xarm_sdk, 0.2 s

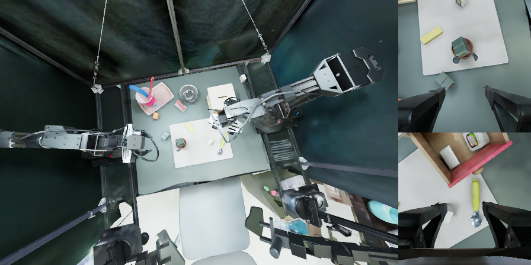R -39 -144 132, -5 -11 -99, -55 -82 12, 49. L -43 224 185, -9 -50 -86, -98 17 0, 53. Camera -122 3 715, 16 -3 -99, -20 -98 0
right.set_servo_cartesian([-38.8, -143.6, 132.4, 173.1, -0.9, -33.7])
right.set_gripper_position(687)
left.set_servo_cartesian([-42.7, 224.3, 184.8, -179.7, -30.6, -100.1])
left.set_gripper_position(739)

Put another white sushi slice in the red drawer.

right.set_servo_cartesian([-62.2, -116.0, 100.8, 178.5, 0.5, -48.9])
right.set_gripper_position(694)
left.set_servo_cartesian([-42.7, 224.4, 184.6, -179.7, -30.6, -100.1])
left.set_gripper_position(733)
